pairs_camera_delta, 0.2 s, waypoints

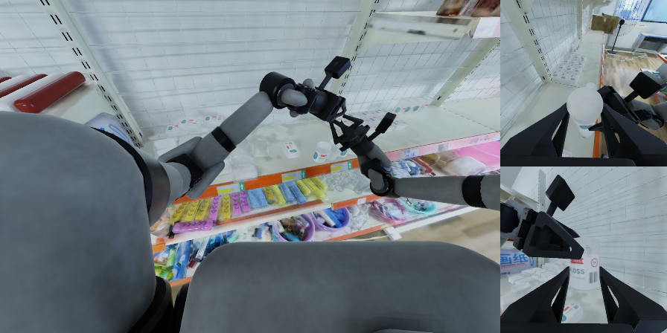R 276 -152 505, -66 -75 8, 68 -54 49, 48. L 264 -179 484, 85 -2 53, 42 62 -66, 48. Base. Camera 434, 1 -69 -72

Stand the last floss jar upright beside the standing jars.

R: position x=-6 y=+3 z=+2 rotation rx=+0.7 ry=-1.3 rz=+0.1 grip=+16 | L: position x=-1 y=+2 z=+1 rotation rx=+1.1 ry=-1.1 rz=+1.2 grip=-18 | base forward=+0 left=+0 turn_left=+0.0
